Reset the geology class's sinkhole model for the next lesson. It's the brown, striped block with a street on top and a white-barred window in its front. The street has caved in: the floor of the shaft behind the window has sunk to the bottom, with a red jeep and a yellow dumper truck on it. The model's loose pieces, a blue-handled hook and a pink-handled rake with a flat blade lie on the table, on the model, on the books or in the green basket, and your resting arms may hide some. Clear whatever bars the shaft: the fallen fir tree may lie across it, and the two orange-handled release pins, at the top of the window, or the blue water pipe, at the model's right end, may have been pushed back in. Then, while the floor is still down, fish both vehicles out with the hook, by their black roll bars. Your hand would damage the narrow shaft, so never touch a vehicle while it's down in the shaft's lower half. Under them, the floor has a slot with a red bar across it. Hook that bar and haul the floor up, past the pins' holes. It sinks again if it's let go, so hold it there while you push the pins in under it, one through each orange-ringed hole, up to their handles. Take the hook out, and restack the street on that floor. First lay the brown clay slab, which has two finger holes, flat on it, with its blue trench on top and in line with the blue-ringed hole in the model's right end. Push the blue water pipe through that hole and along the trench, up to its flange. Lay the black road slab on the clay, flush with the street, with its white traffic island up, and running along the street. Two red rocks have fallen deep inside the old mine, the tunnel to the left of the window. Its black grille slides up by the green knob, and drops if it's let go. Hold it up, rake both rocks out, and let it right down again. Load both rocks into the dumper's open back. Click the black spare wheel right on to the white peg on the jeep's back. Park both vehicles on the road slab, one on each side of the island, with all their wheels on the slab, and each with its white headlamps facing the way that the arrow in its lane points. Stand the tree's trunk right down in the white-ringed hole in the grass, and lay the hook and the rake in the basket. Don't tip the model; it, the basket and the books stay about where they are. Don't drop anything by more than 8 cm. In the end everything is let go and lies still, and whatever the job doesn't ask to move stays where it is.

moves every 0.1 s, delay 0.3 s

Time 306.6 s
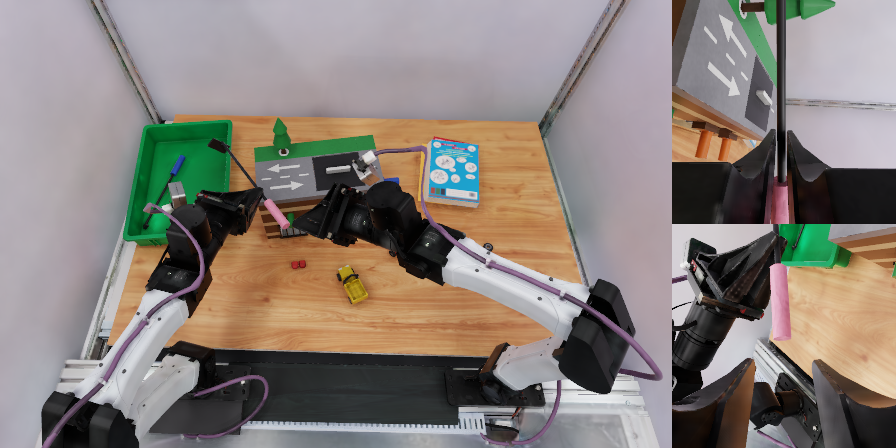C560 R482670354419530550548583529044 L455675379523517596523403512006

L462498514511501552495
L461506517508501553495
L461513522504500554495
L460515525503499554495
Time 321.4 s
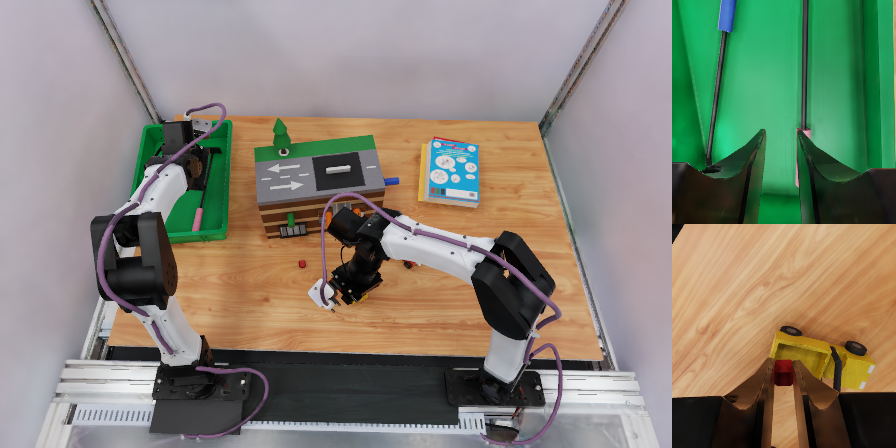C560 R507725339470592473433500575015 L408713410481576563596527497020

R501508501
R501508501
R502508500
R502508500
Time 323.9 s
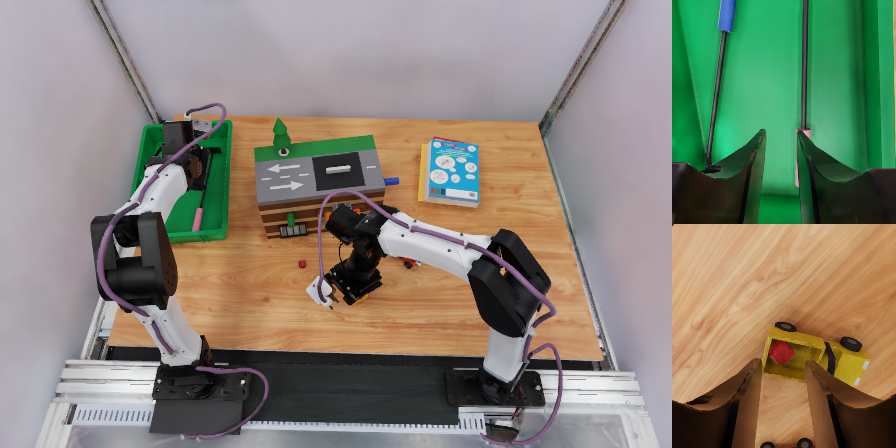C560 R506722342471592474434500575034 L408713410481576563596527497020

R439484511499516508500
R431491511498518508500
R427490515499520509500
R430492524500525508500
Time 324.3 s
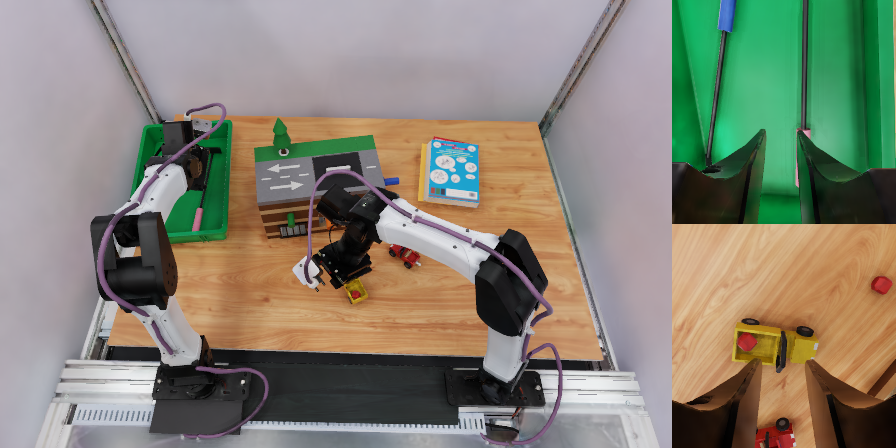C560 R495713346463591480442494581034 L408713410481576563596527497020

R435495532499529507500
R469509537497528500500
R501522538494526494500
R521523530494521491500
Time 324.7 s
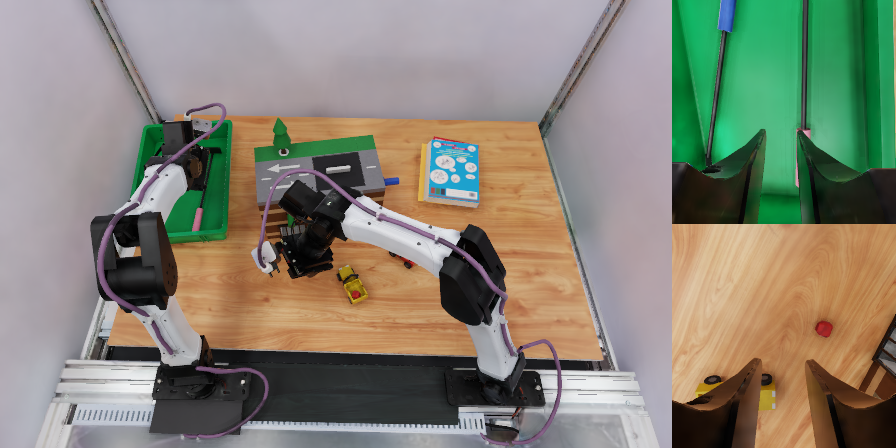C560 R475713352455588487459492591034 L408713410481576563596527497020

R525517528495517492500
R515506518498511495500
R504498508499506499500
R498495503
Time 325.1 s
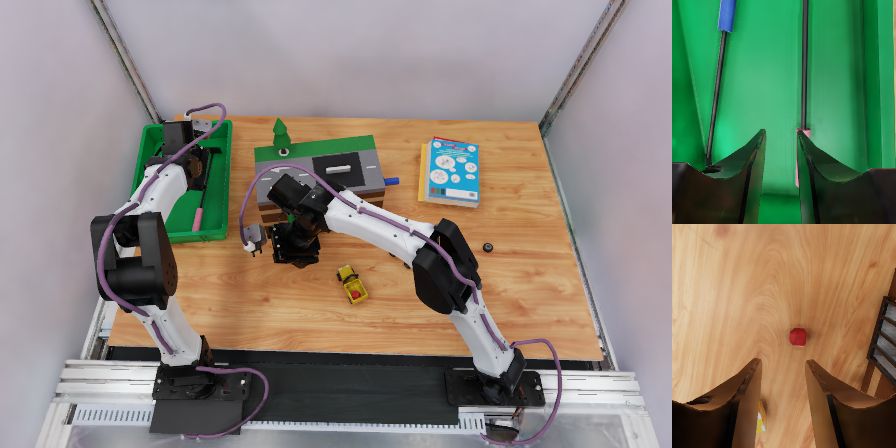C560 R477721361460591491479500598034 L408713410481576563596527497020

R496495500
R495495501
R495495501
R495495501
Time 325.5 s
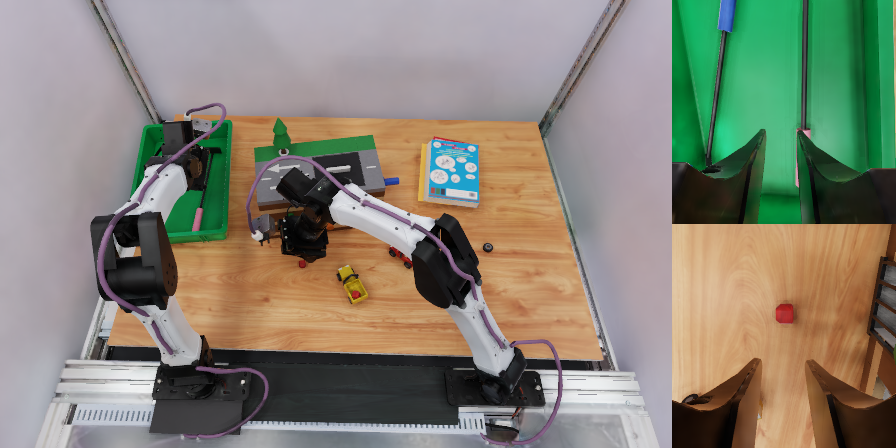C560 R479722364462592492484502599034 L408713410481576563596527497020

R497497500
hold
R499501498
hold
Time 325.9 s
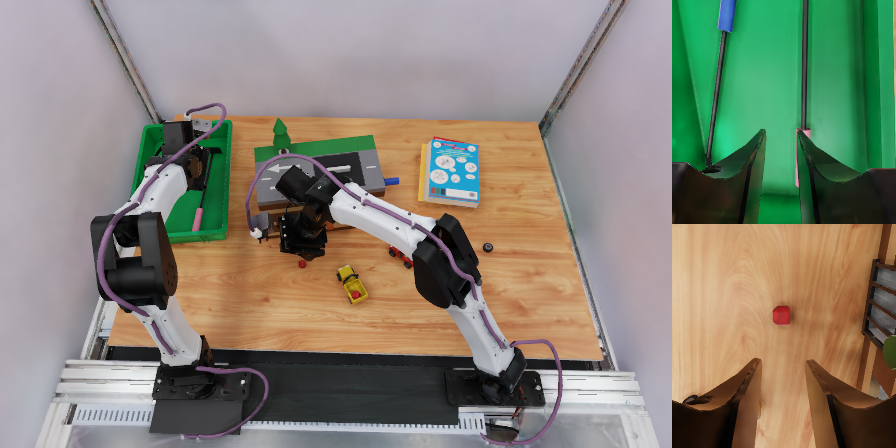C560 R479721364460591493485501599034 L408713410481576563596527497020

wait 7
R497508500
R493517499
R489527499
R486534498
R489535499
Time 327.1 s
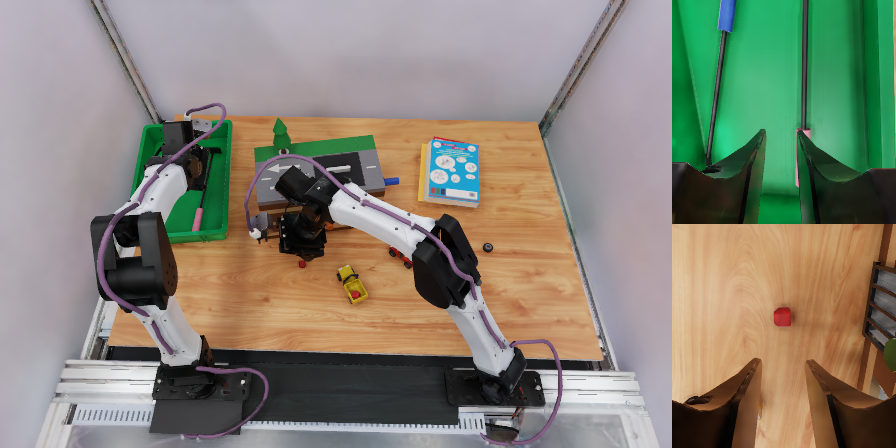C560 R478722364461592493485502599034 L408713410481576563596527497020

R493533500
R496525502
R497519503
R498513503
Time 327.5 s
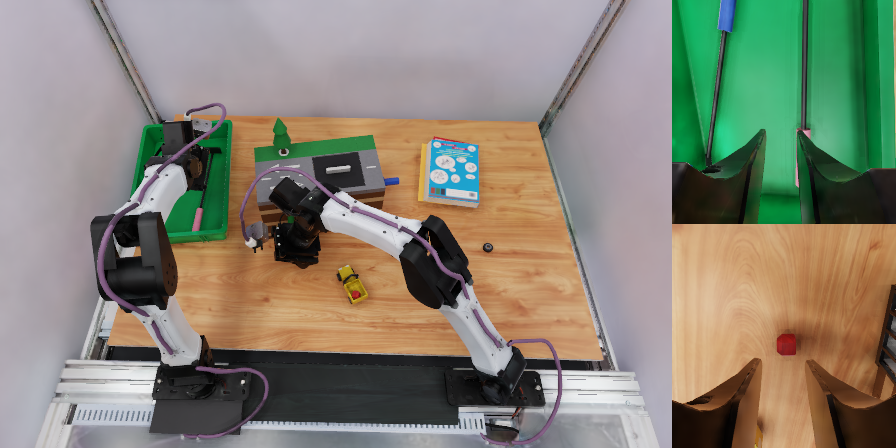C560 R475731362461592491484503599034 L408713410481576563596527497020

R499509502
R501508501
R502507500
R503508500
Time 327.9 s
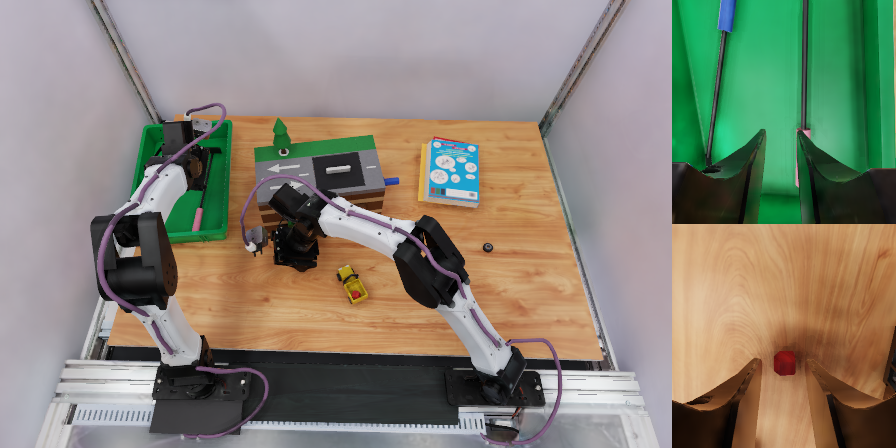C560 R473734363460591492485502599034 L408713410481576563596527497020

R503507500
R503506500
R501502501
hold
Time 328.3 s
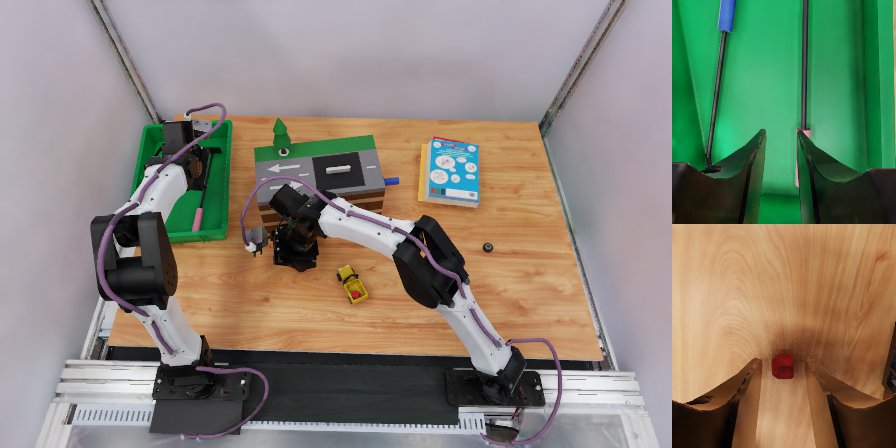C560 R474735363460591492485502599034 L408713410481576563596527497020

hold
hold
hold
R501500500500500499466
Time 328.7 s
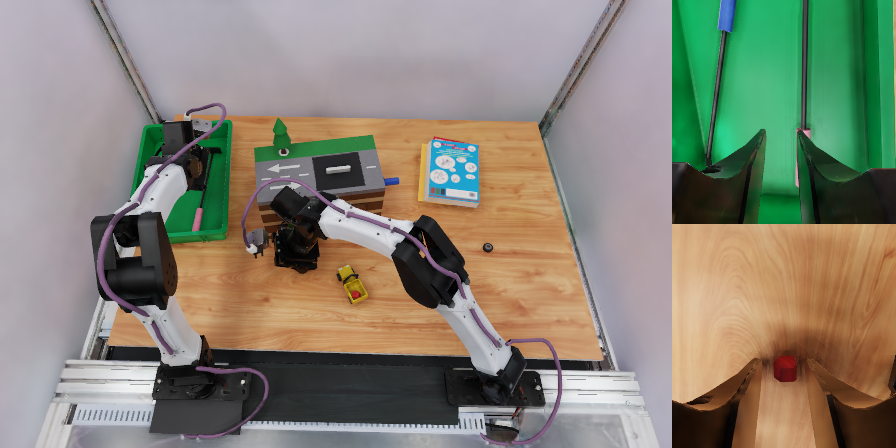C560 R474736363460591492485502599034 L408713410481576563596527497020

R500500500500500500466
R500500500500500500479
R500499500500499500487
R500500500500499500487
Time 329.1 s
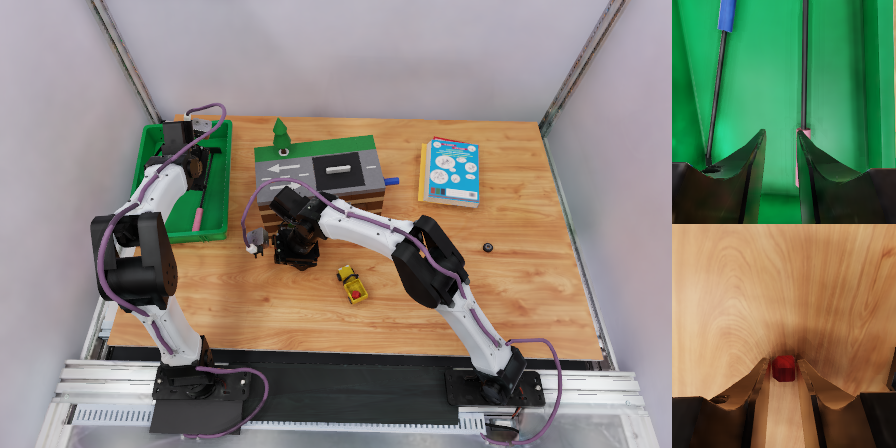C560 R474736363460592493485501599015 L408713410481576563596527497020

R500499500500500500487
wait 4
R501488499
R501476499
R510464495501510498490
R516451494503521498490
R527448489505534499490
R535446484507542501490
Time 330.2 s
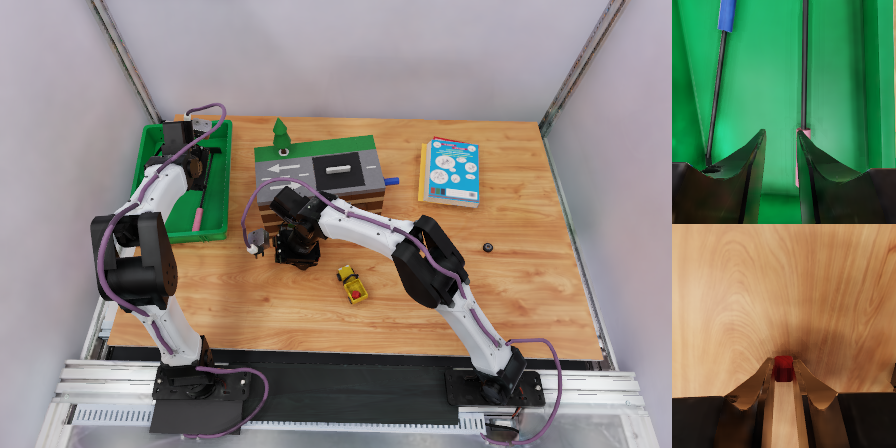C560 R475735363462592492486503599015 L408713410481576563596527497020

R538452484508548504490
R535459489510551507490
R532469494510550510490
R529475497510547511490
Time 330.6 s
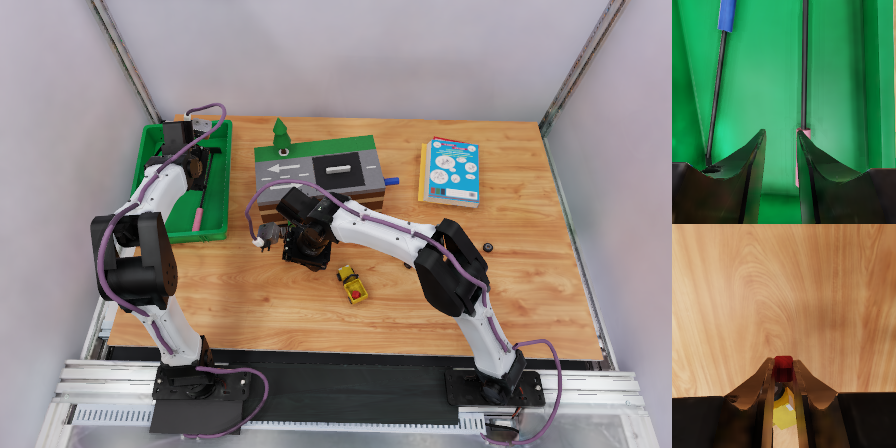C560 R486724356467594506518500598015 L408713410481576563596527497020

R525479499511543513490
R522479501511539514490
R522483501511538516490
R524485501512538518490
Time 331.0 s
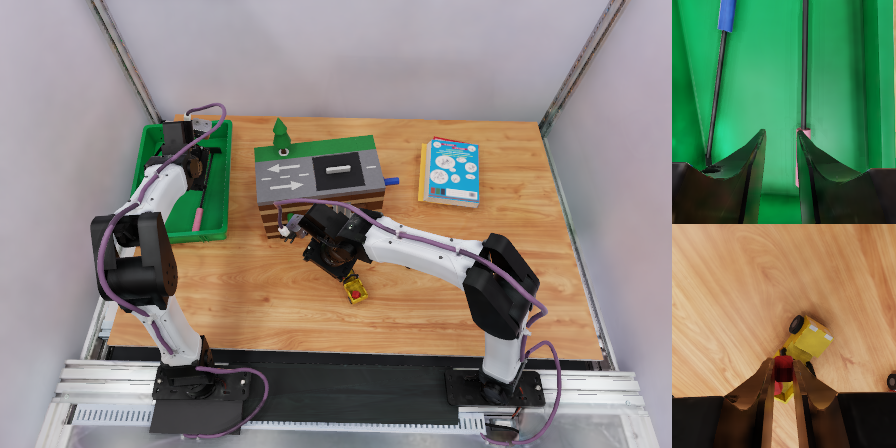C560 R498719351471592526557495582015 L408713410481576563596527497020

R520494503511533517490
R513502505510528515490
R503505510509519512490
R497508511508512509490
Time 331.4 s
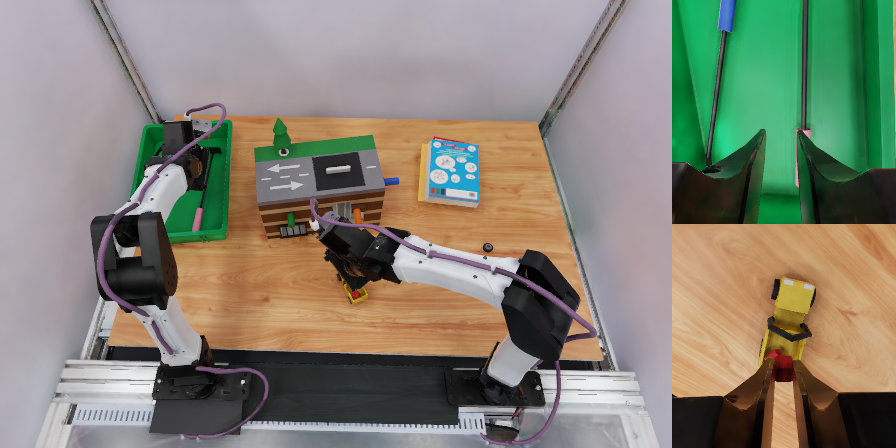C560 R508718347474588541581497559015 L408713410481576563596527497020

R494501511507507507490
R493495510507505506490
R495493509506504504490
R497494507505503503490
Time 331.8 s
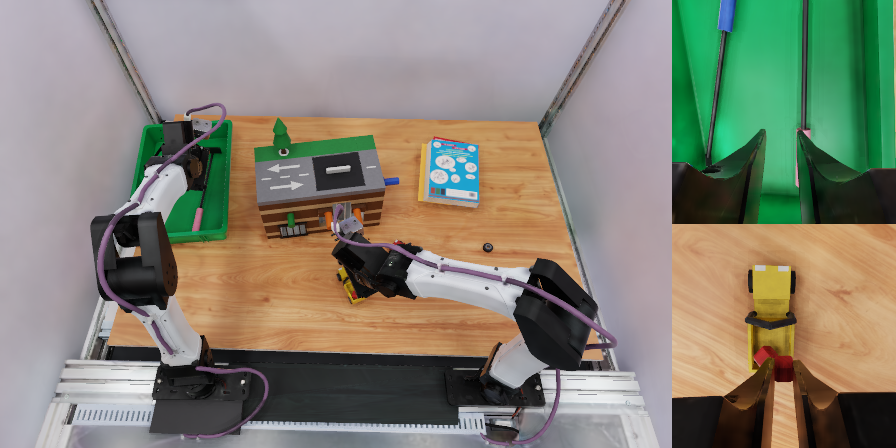C560 R510723347475585547588500547015 L408713410481576563596527497020

R499495506504503502490
R499495506504503502490
R499496505504502502490
R500497503503501501490
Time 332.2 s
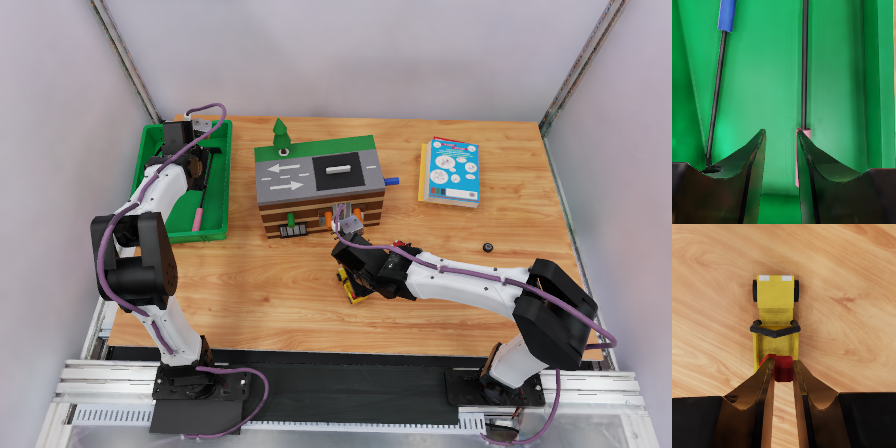C560 R509722348473583549589501546015 L408713410481576563596527497020

R500497502
R500496501
R499496501
R499497500
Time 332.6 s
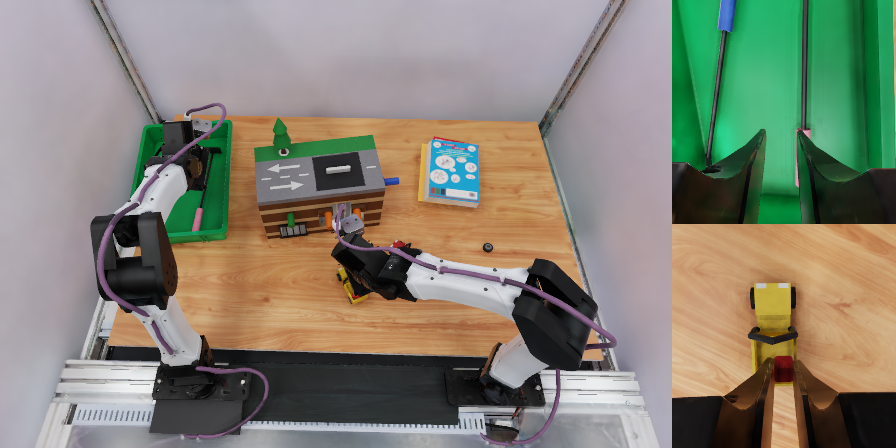C560 R509722349474582552590500544015 L408713410481576563596527497020

R499498500
hold
hold
hold
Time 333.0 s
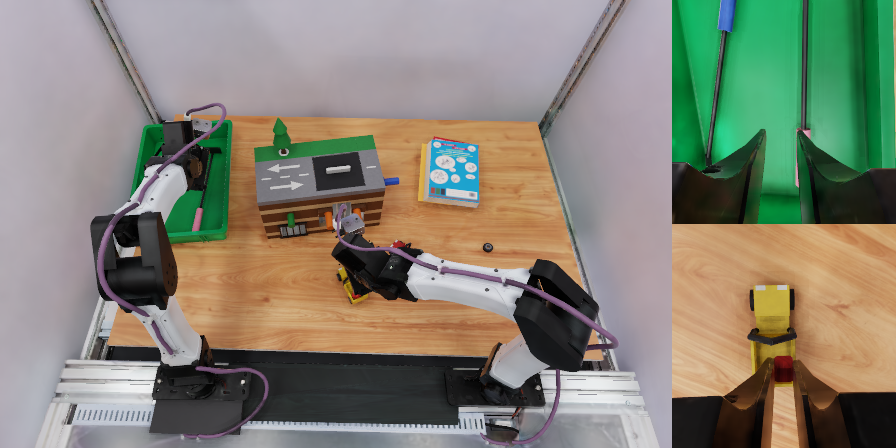C560 R509721349474581552590501544015 L408713410481576563596527497020

R498503499
R497507498
R497507498
R498511499
R500514499
R500516499
R501518498
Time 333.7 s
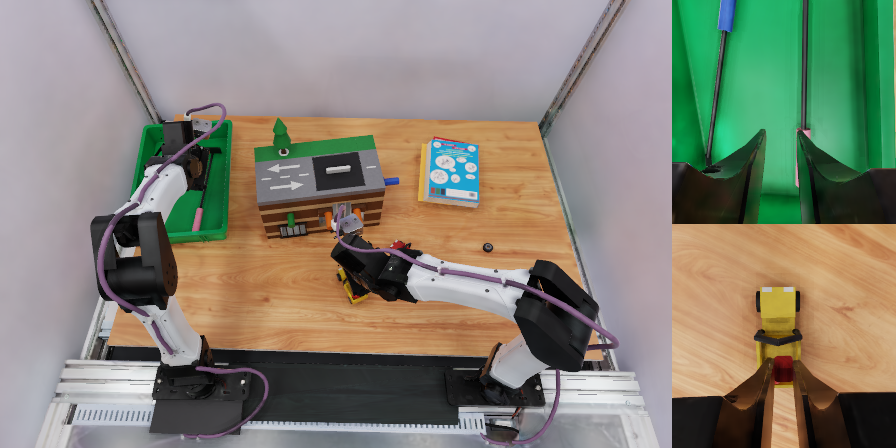C560 R507721349472580553589502545015 L408713410481576563596527497020

R501520499
R502519499
R502517499
R502513499
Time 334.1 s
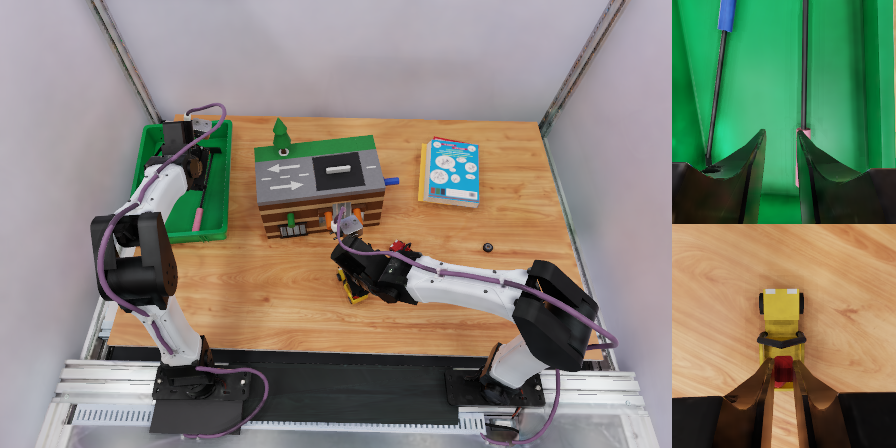C560 R507723349471580553589502545015 L408713410481576563596527497020

R502512499
R503512499
R503512499498501498490
R504511498
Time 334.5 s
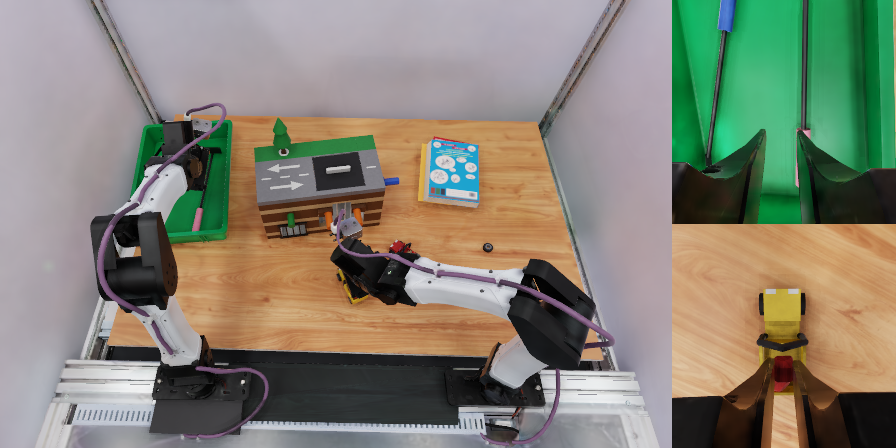C560 R507724349471579553589502545015 L408713410481576563596527497020

R503507499
R501503500
hold
hold
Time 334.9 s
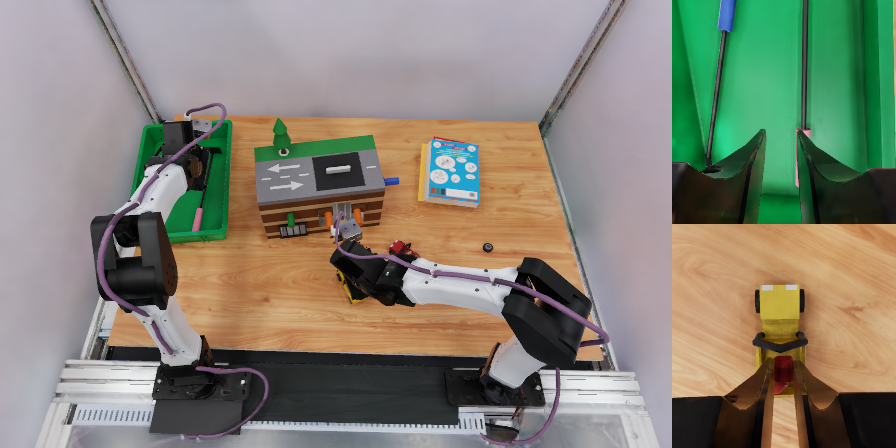C560 R508727348473581552589501545015 L408713410481576563596527497020

hold
hold
hold
R500500500500500500514 L499500500500500500508
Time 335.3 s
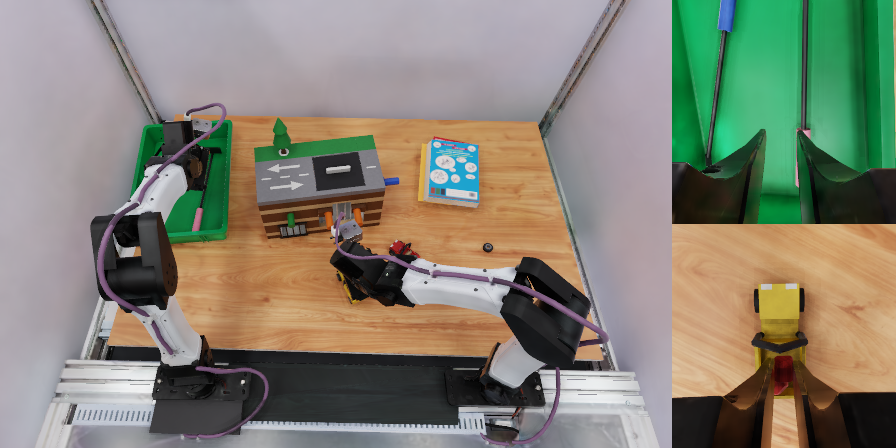C560 R507727348473581552590501545015 L408713410481576563596527497020

R500500500500500500508 L500500500500500500508
R500500500500500500507 L500500500500500500506
hold
hold
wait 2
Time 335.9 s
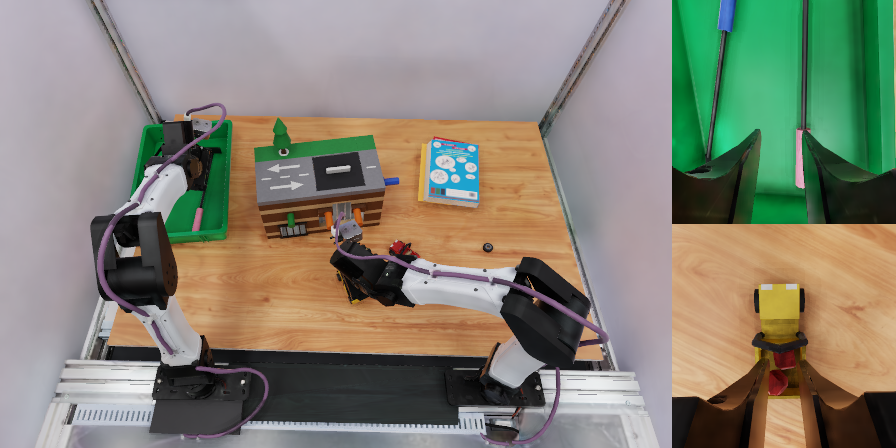C560 R507727348473581552590501545023 L408713410481576563596527497027

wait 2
R502486497 L512497488501502499500
R503473494 L524494477502505497500
R515461491497501500500 L541489461504508495500
R523448490495501502500 L551478455507511493500
R542454492488503505500 L556473454510512492500
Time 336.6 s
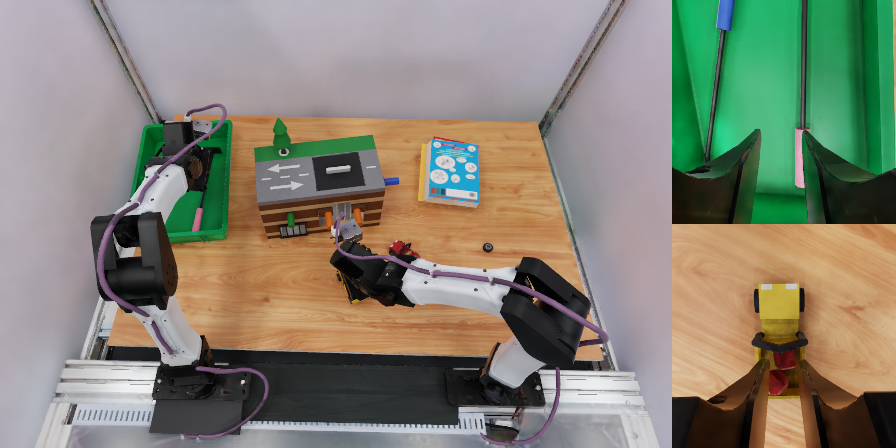C560 R508727348474582552590501544023 L410715407482577561596527495027

R559469492481504506500 L558475454509512490500
R573481491477500503500 L558482455507512490500
R576489482476493499500 L558487456505511489500
R569481474481478492500 L556493457503511490500
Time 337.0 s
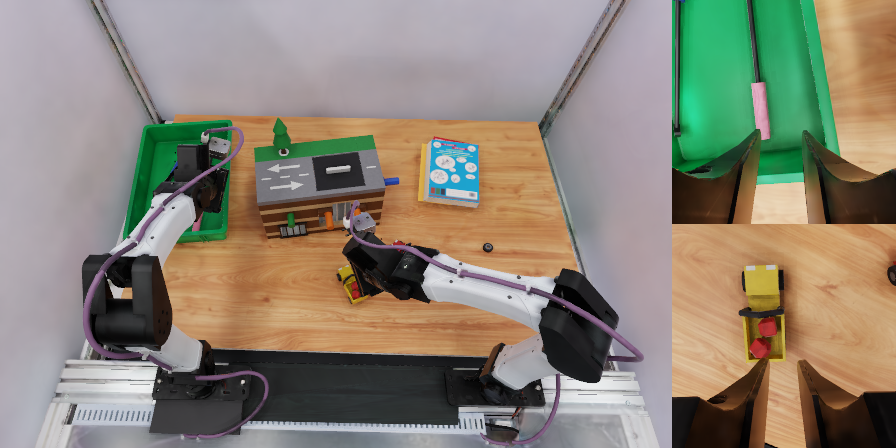C560 R518714348473583549592508538023 L426709391492573568596524485027

R562471471487466488500 L555496457501510490500
R555457474495455485500 L558499460501510491500
R550447480501448484500 L561501461501509491500
R557454483500444485500 L564504466502508492500
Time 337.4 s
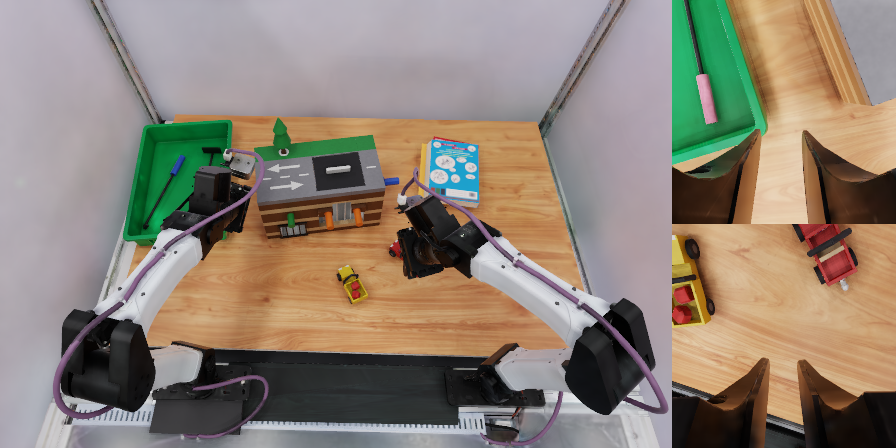C560 R543710348477592533592509537023 L445703379510567573594517472027

R564465484497443485500 L565505472502507492500
R569485490493445487500 L566505483504506491500
R566499496490446489500 L568506492505505490500
R551517512490454495500 L570510500505504491500
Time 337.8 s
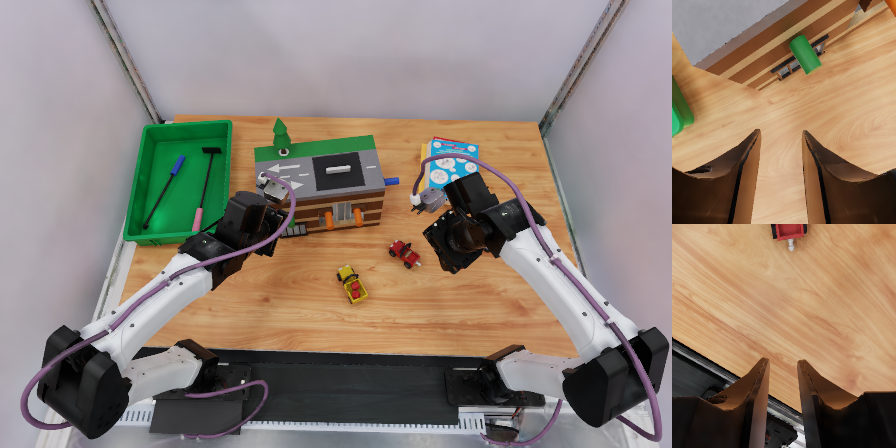C560 R560696348480594527570495572023 L467704366527565571589511456027

R538527527492463500500 L572511505506505490500
R524534540497473504500 L574508510507505489500
R517536551502482507500 L577501515509505487500
R513534557506488508500 L582494518510506486500
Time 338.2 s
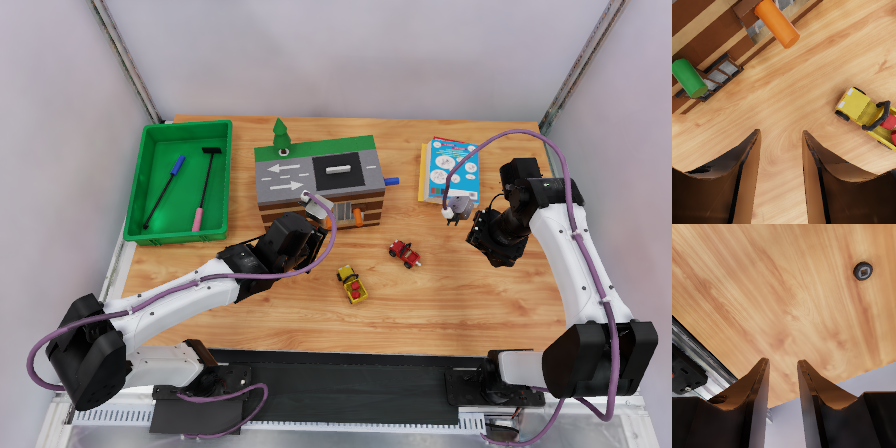C560 R582701351485599507541500591023 L489710361538563568584507446027

R512532560507492508500 L587488519511507484500
R509524553507494507500 L585486519510507484500
R505518546507495507500 L581488517509507485500
R500505530506496507500 L567487514508506487500
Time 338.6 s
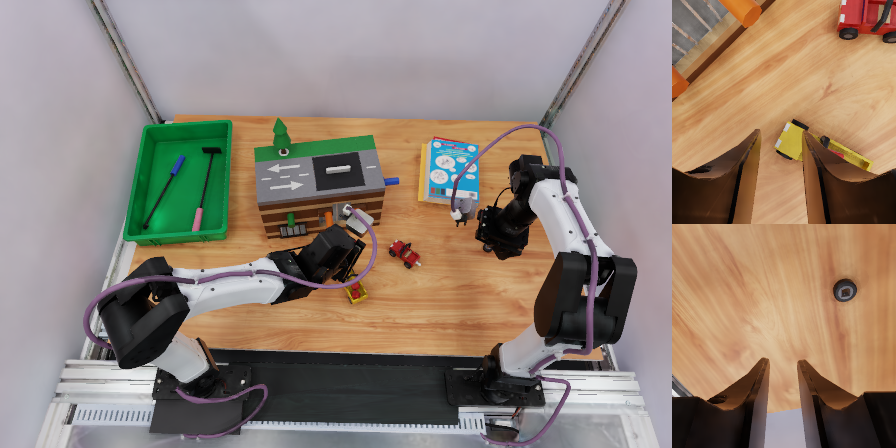C560 R590716364482598501530504595023 L511718362548559566579505438027

R496496518505497506500 L555487511507506488500
R493491509504497506500 L536485508506504491500
R492490505503497506500 L524483507505503493500
R492490504502498506500 L516483506504502494500
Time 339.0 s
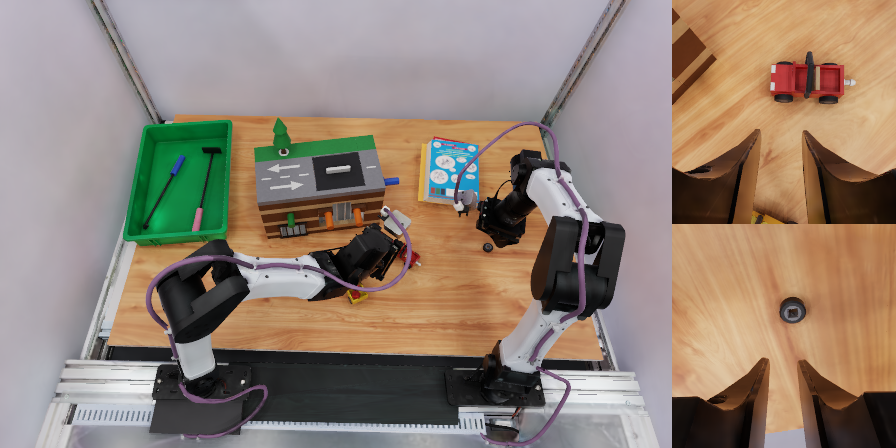C560 R593723374481598504528502596023 L530720365556551565575502434027

R492490504502498506500 L513485505503502495500
R493492502501498505500 L512487504503502496500
R495495498500499504500 L512487504503502497500
R496498495 L510489503502502497500
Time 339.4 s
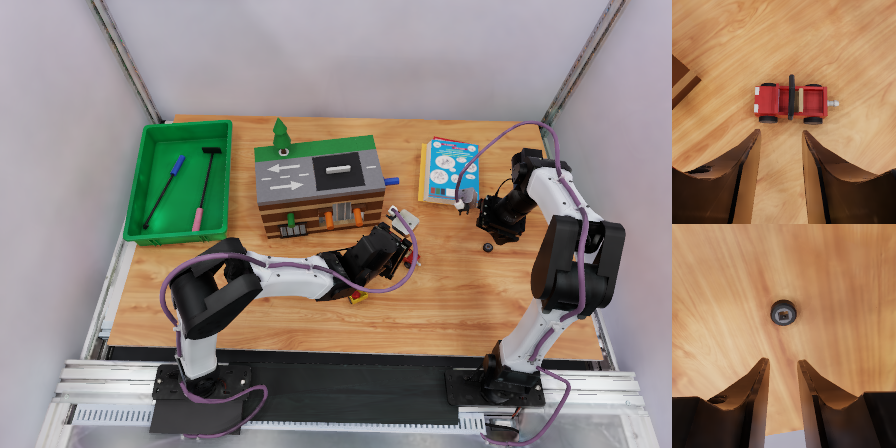C560 R592722376479597507527499596023 L533719366558548566575501434027

R498499496 L507494501
R499499497 L503500499
R500499499 L501503499
L500503499
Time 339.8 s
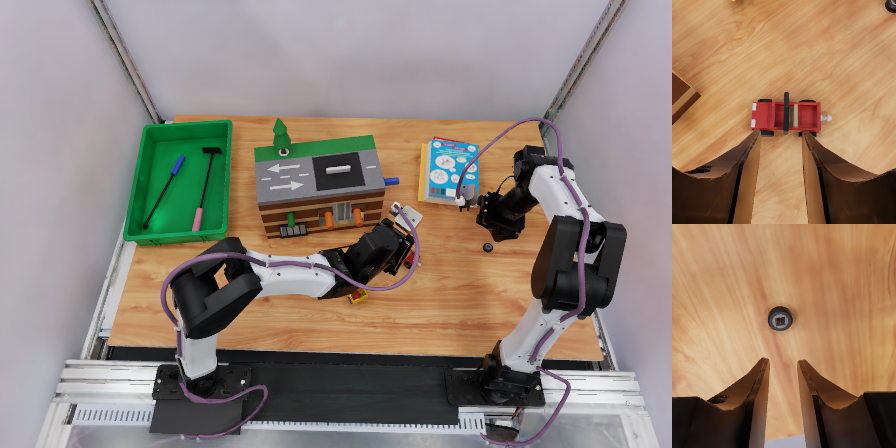C560 R591721376475597506526501597023 L536715367561544566574500433027

hold
hold
hold
hold
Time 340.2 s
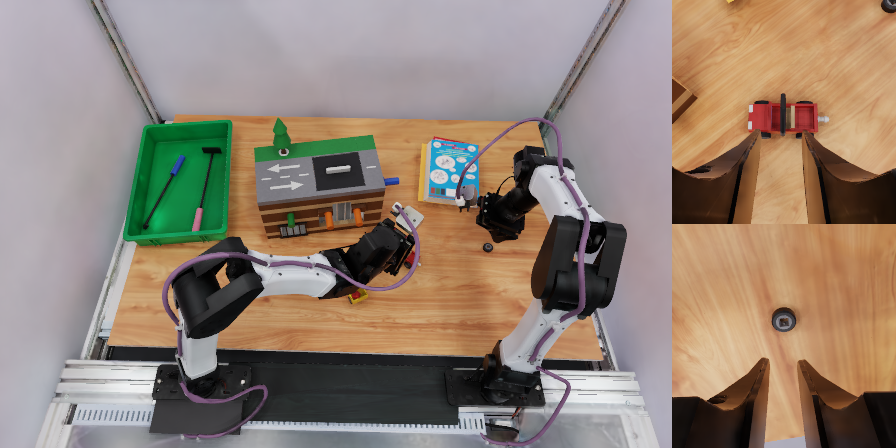C560 R591721376475597506526501597023 L536716367561545566573500432027

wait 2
R500508500500500499524 L505503505
R499517501500500499524 L510507511
R498529501500500499517 L516513517
R498538501 L517518521
R499539502 L512519518
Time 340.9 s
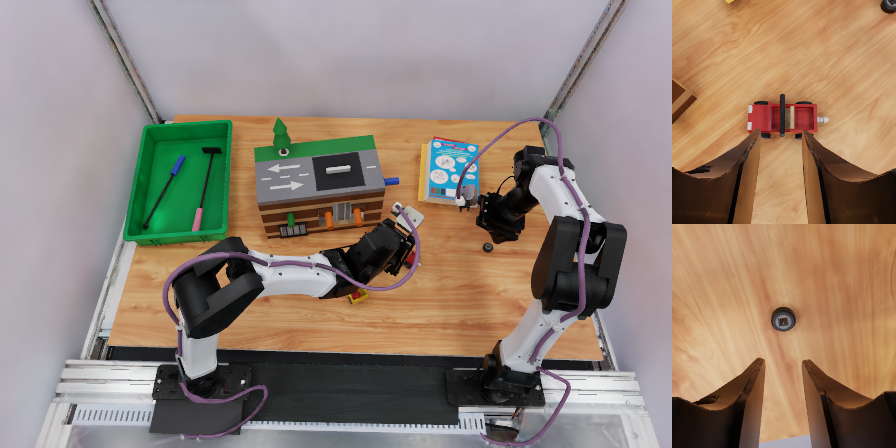C560 R591722376475597507526500597045 L537716367561544566573499432027

R499538504 L507517515
R499534503 L501512511
R498531501 L500509509
R498524500 L499504508
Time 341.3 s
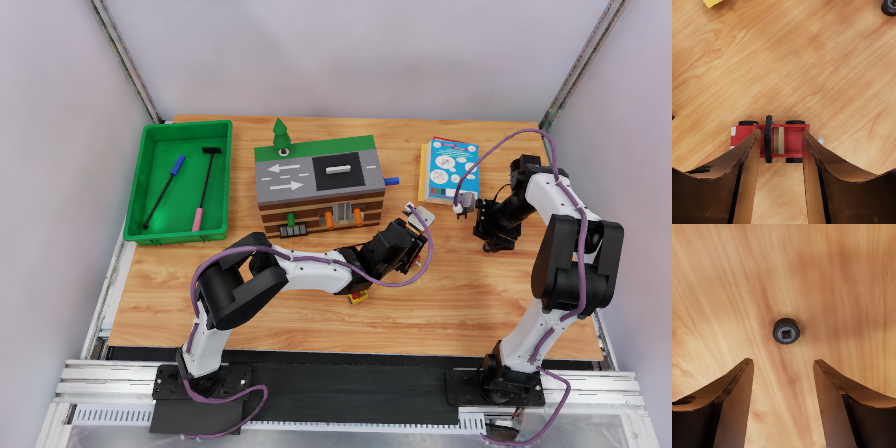C560 R591729376475597508526499597046 L543723370561546564572500431027

R498519499 L498501508
R498517498497500500500 L497501507
R497516496496500500500 L496502506
R497516495496500500500 L496502506
